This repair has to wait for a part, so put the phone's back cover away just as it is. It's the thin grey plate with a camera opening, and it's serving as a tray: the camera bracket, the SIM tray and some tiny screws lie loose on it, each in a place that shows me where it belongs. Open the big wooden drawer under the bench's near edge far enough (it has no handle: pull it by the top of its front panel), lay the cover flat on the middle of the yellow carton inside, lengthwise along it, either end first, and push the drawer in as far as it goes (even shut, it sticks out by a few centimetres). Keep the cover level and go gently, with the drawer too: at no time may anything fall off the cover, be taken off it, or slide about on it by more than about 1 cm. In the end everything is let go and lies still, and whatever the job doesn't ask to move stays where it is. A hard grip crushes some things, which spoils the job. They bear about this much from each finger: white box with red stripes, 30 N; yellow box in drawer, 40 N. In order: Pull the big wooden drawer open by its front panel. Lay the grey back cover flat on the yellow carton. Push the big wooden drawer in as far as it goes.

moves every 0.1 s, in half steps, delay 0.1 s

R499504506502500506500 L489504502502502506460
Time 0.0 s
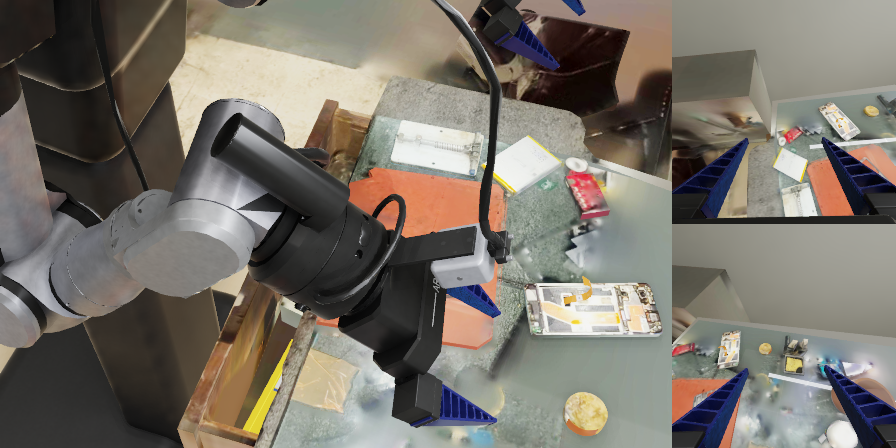C552 R531662332580559485482500402104e430657355 L569660437575557465455505411104e470658481

R497510514502498511500 L481506503503502512460
R496514527503496519500e528486452 L464512507507502522460e536486541
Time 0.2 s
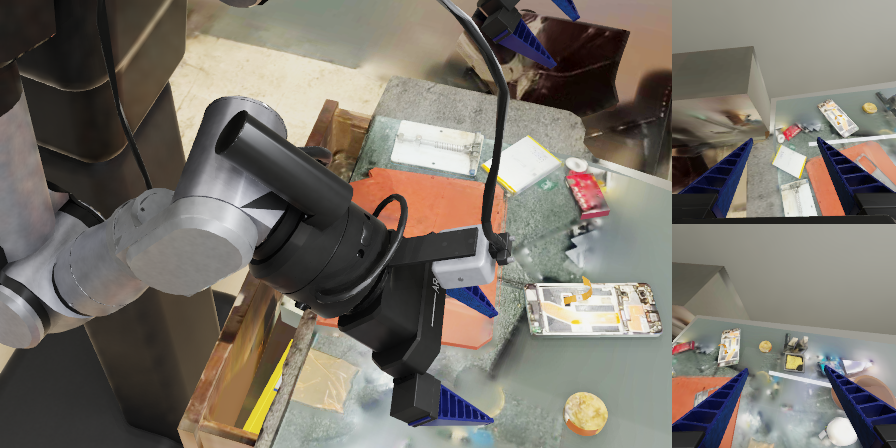C552 R531663333578561486482500402104e431656354 L567661438572559465454504411081e472657482

R494522535504496528500e543480438 L448520508507506529460e546480551
R495526544502492535500 L433532511509508535460
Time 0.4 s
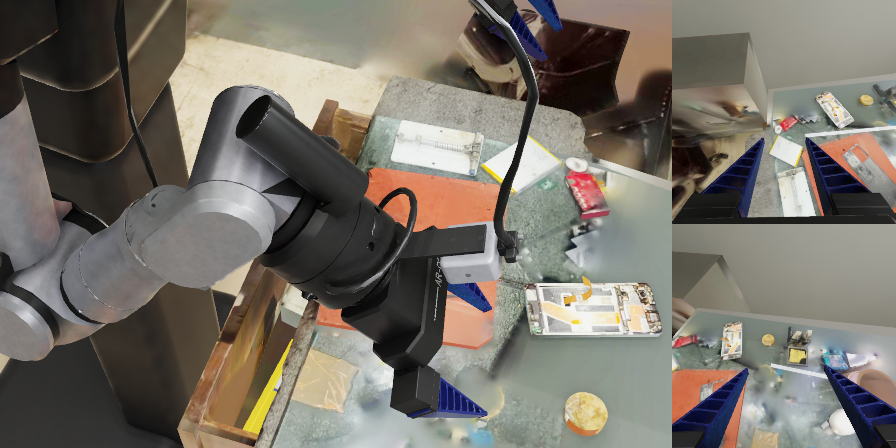C552 R530665335572568488483500401104e434655350 L562663438566567465453501412051e475656485

R494530552504492538500 L426540511509504539460
R491532556505492537500e560446410 L417550512509502542473e521482539
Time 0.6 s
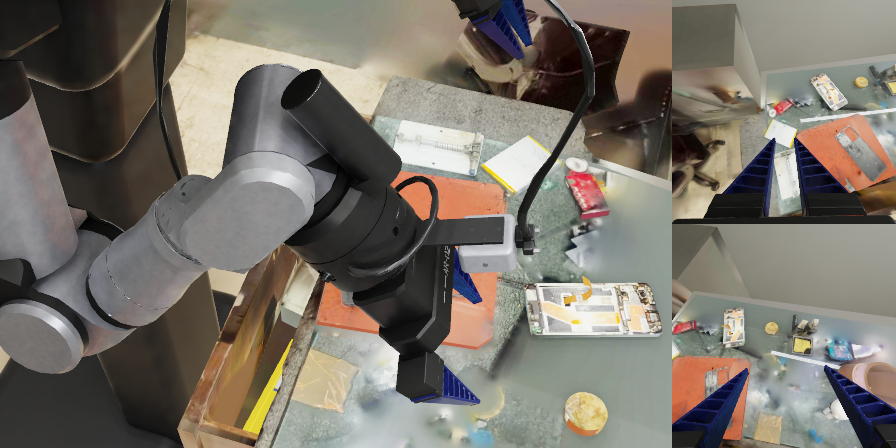C552 R529668340563577490485499401104e441653345 L555667439555576466451497413019e478655488

R492534560505492537500e555418370 L411560514507502543490e519466583
R485542550498490540500 L402574522508502541500
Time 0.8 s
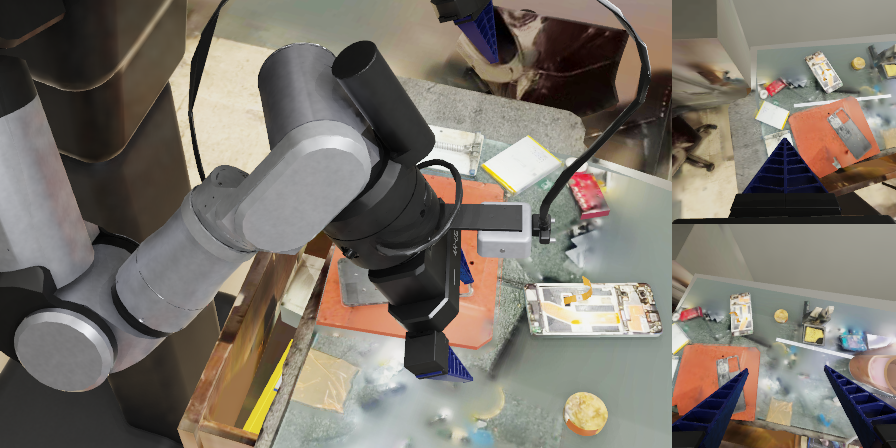C552 R528671347552585495488502401104e447647337 L546672440542585467451491413000e480653492

R489542560499488539500 L396580521507500539500
R485546568499488539500e577444490 L393584516503496537500e447496540
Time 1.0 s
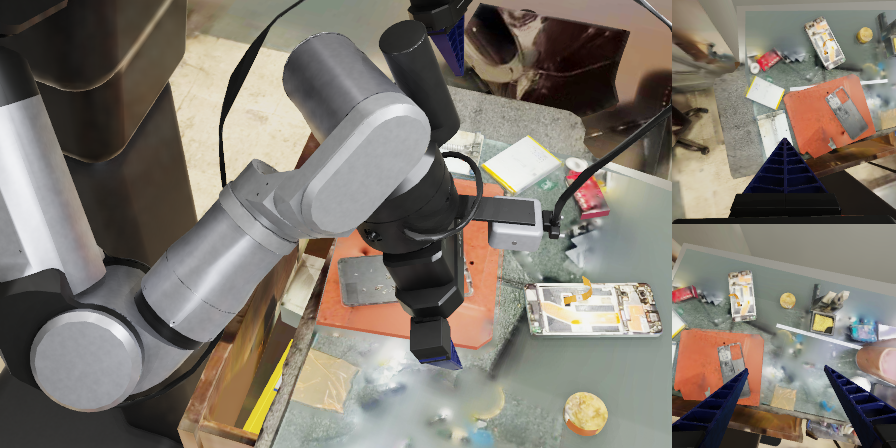C552 R526676353539592497491501400104e454640329 L536680442530590469452486413000e479651499

R484550573498490537500e576454514 L397586518502496532500
R485556582497488535500 L397588518503496527500
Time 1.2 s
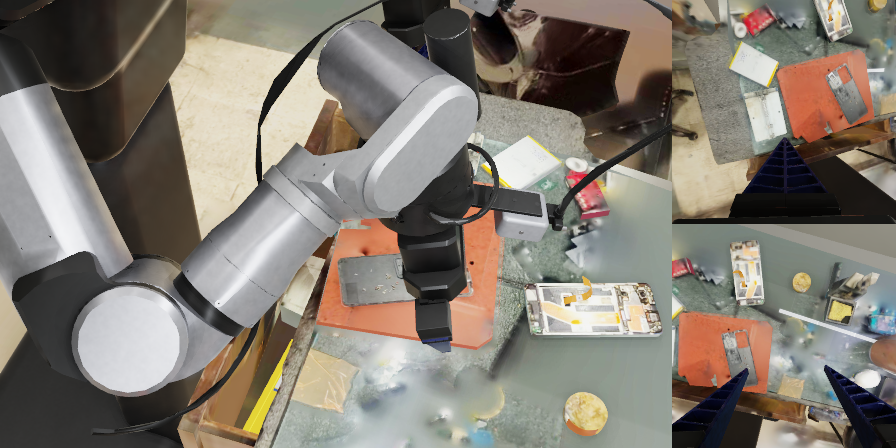C552 R525681361526597499495500400104e462635329 L525688443519594470455481412000e473651502

R482560593499486534500 L399588514500494522500e423484539
R481560591499488527500 L403586514499494517500e422476545
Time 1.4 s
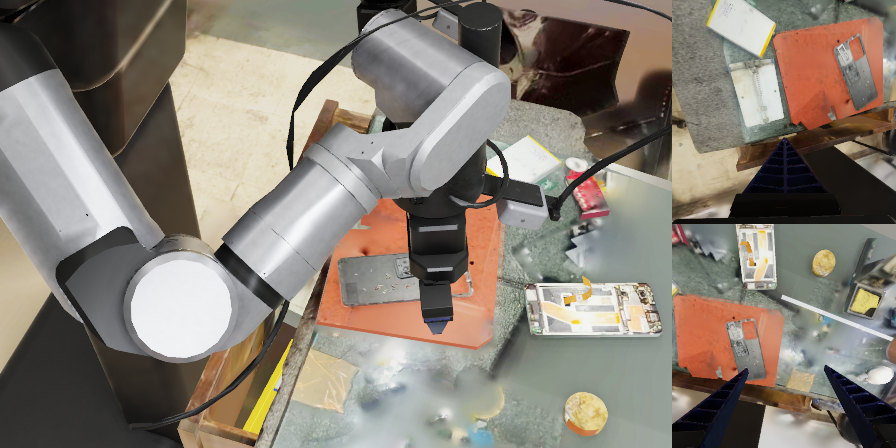C552 R523687370514599499500499400104e468633335 L515697445512595471459478412000e465650505

R482556586499488520500e543488553 L405584520502494513500
R485548575499490513500e534484537 L421572514501494509500
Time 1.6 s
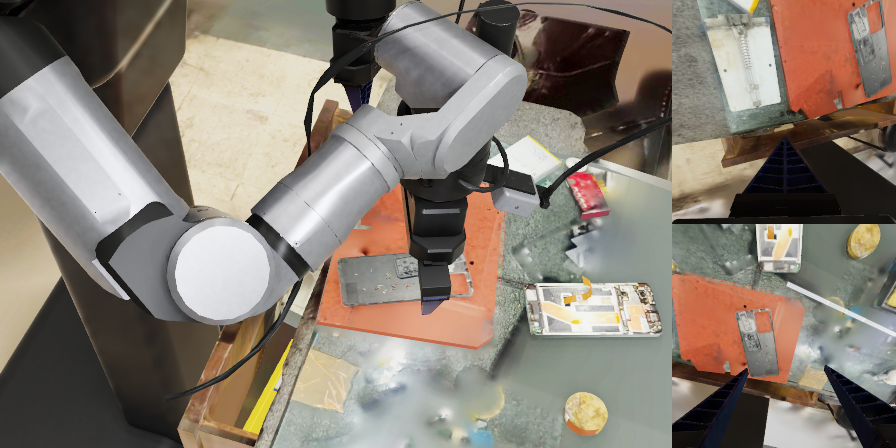C552 R521693380505600500504500400104e473633342 L506706446508595471462476411000e457648509

R490540557497492507500 L430562510500496507500
R492528542499494503500 L454542506
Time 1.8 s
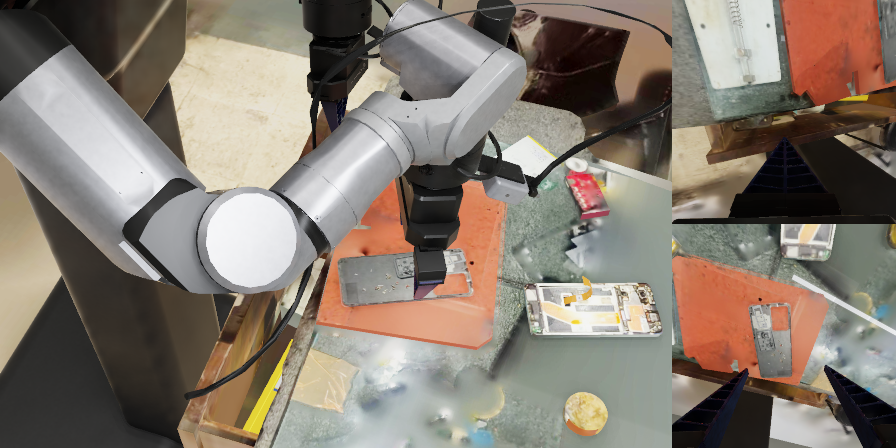C552 R519697387501600499508499400104e476632345 L499713447506596471464475410000e449646510

R495520529 L464530504501498502500
R500510514e513484498 L484514501
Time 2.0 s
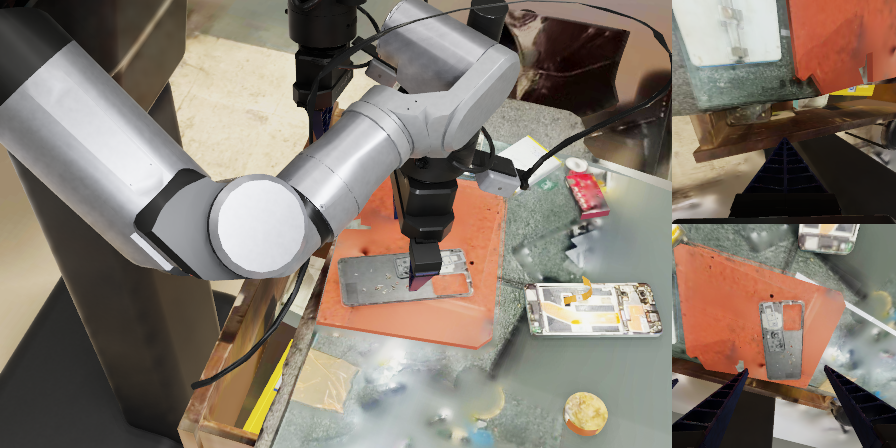C552 R519700391500600499510499400104e477632348 L495717448505596471465475410000e445645511

R499504506e512482492 L491506501
R506498494
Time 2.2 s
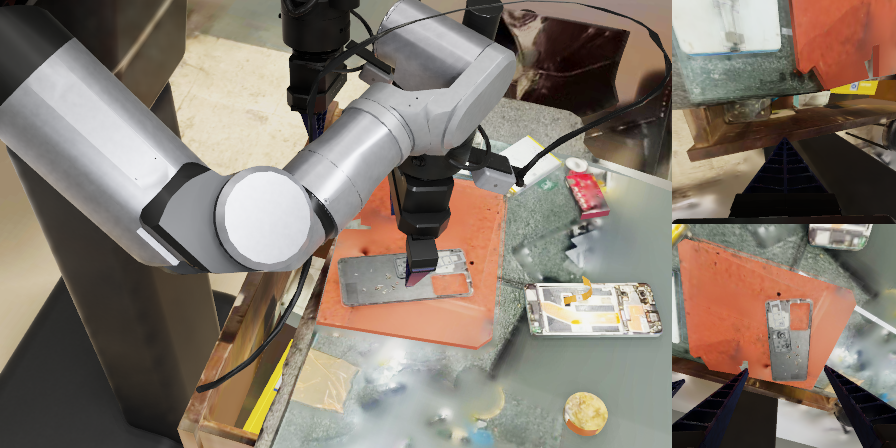C552 R518701393500600500510500400104e478632348 L493718448505596471465475410000e443645510

hold
hold
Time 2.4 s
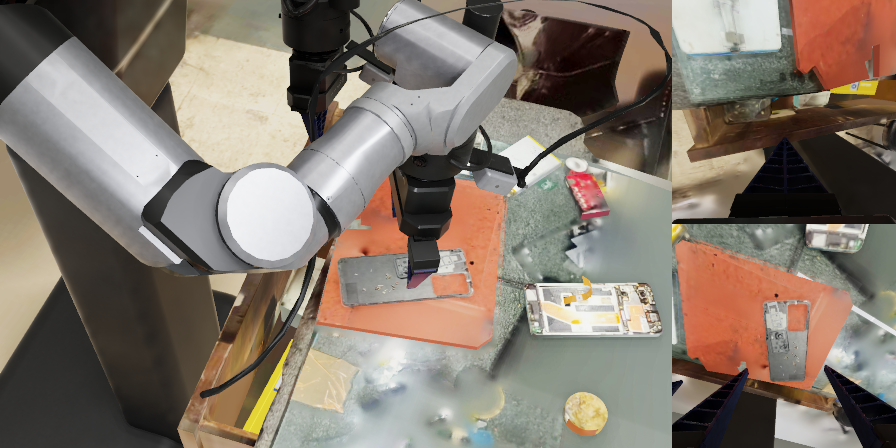C552 R518701392500600499510499400104e478631348 L493718448505596472465475410000e443645510

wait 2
R500506500500498500486 L505514497
R500514500500500500486 L509530496
R499518498500500500492 L505546497
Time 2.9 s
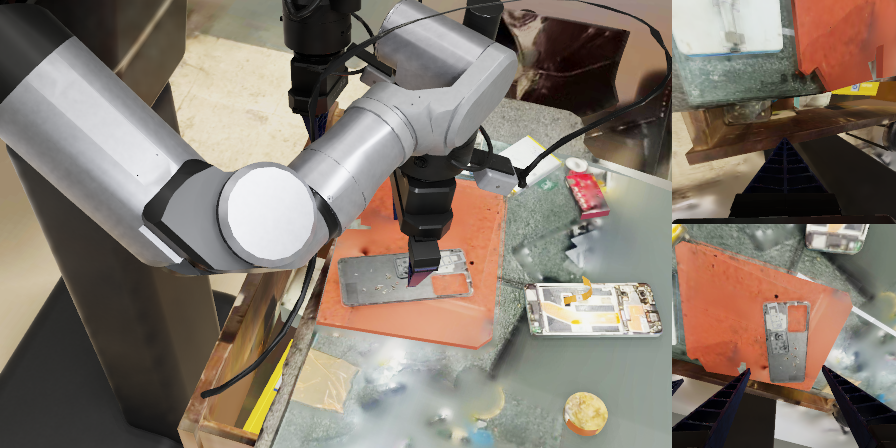C552 R519702392500600499510499400095e478631348 L494720448505596471465475410000e443645510

R497518499e509482489 L498558501
R497518499e514478488 L488548503
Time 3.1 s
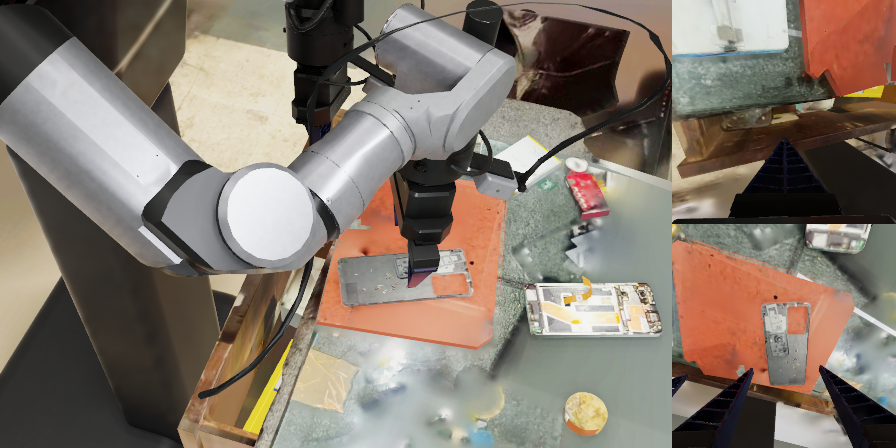C552 R519703392500600500510500400090e478631348 L494725448506596471465475410000e444646509

R502516492 L483532507
R498518497 L476514507
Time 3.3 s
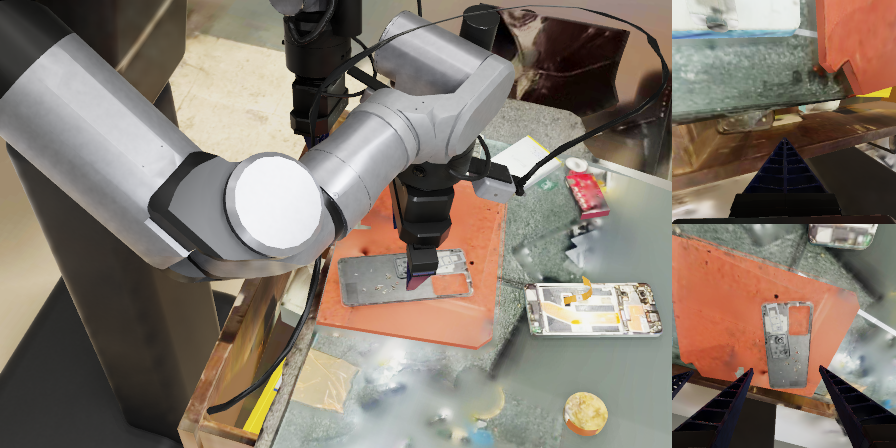C552 R519705392500600500510500401090e479629347 L493729448506596471465475410000e443646508

R499518498 L472504509
R497518499498502501500e504494499 L456500513
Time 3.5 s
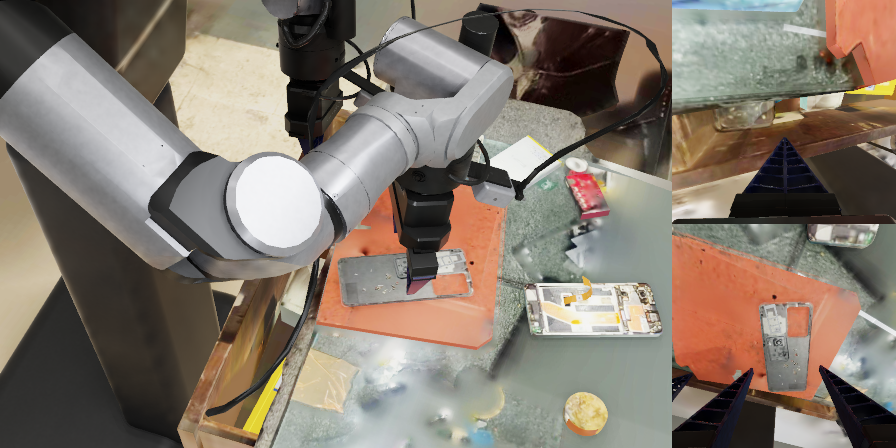C552 R519707392500600499510499400090e479629347 L492730449506596471465475410000e441645509

R497518499e506492498 L434502520
R501516494 L412504527502500506500
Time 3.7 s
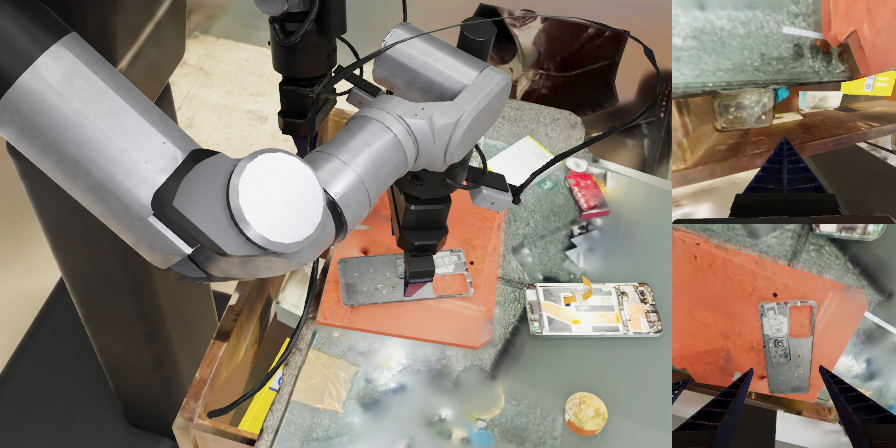C552 R518709392500600499509499400090e480628347 L488730450508595471465475410000e437643510

R499516496 L404504530502500506500
R499510498 L415504527
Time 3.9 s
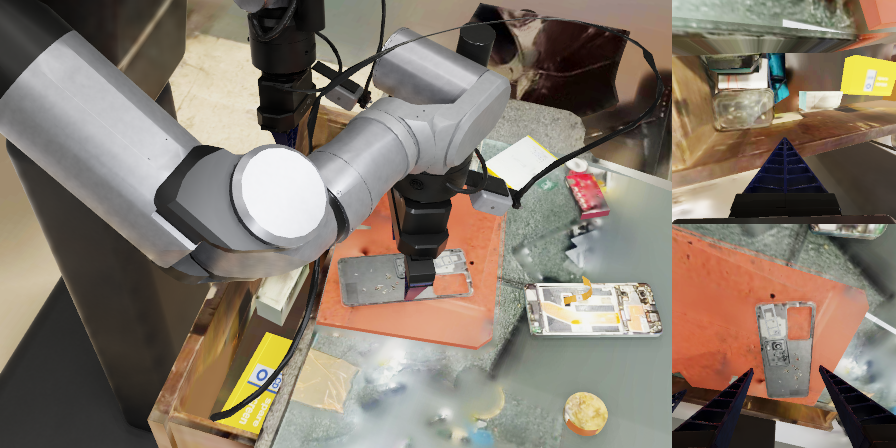C552 R519710392500600499509499400090e480628347 L481730452507595471466475410000e431639511

R497506502 L429504523
R498502501 L453502516
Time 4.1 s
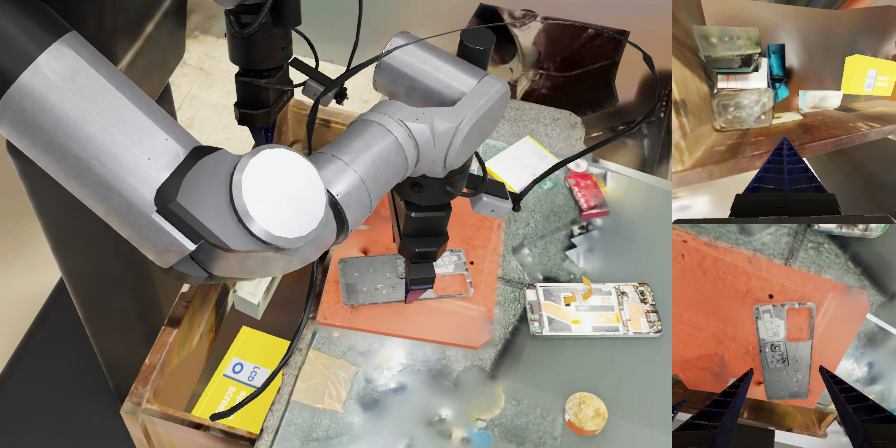C552 R519711392500600499509499400090e480628347 L473730455506596471466475409000e426634513

L471500510
L484500505
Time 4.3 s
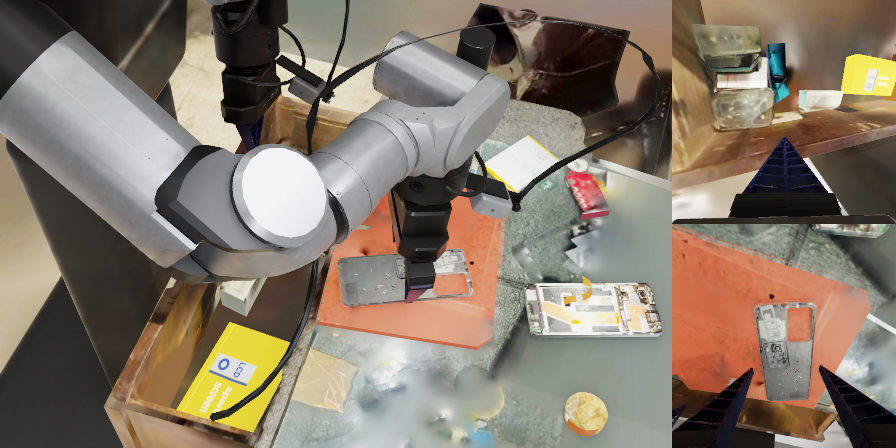C552 R519711392500600499509499400090e480628347 L469730456505596471466474409000e423631513

Re504492495 L492500503
Re504492495 L495500503
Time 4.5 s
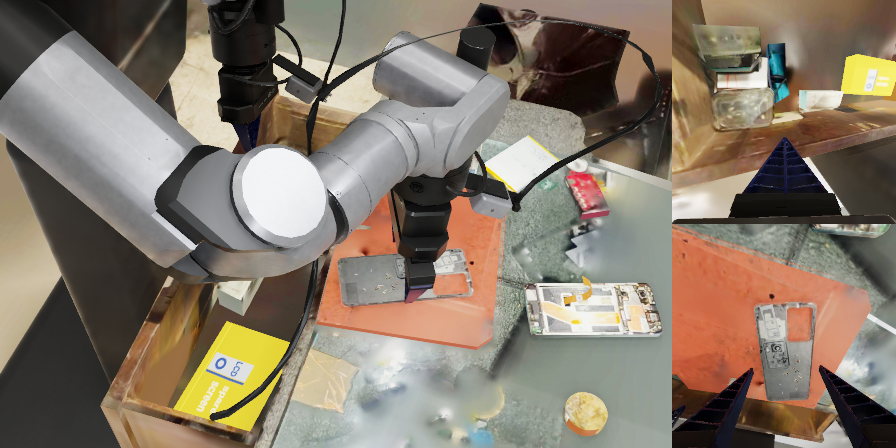C552 R518711392500600499509499400090e480628347 L468730456506596471466475409000e423631513

R503498498 L495500503
L494500502
